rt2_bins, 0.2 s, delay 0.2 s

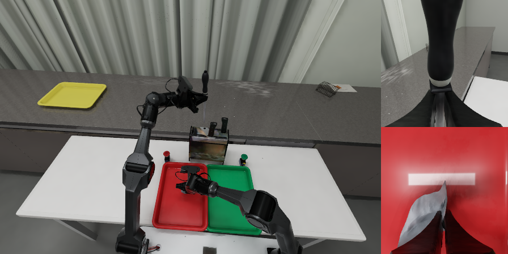R 266 93 41, 30 11 -95, 1 -99 -11, 0. L 499 48 443, 47 -87 -14, -88 -46 -9, 10. Camera -120 74 894, 69 3 -72, 6 -100 1

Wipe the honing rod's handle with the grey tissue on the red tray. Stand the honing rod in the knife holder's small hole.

0 128 128 128 128 128 128 255 128 128 128 128 128 128 255
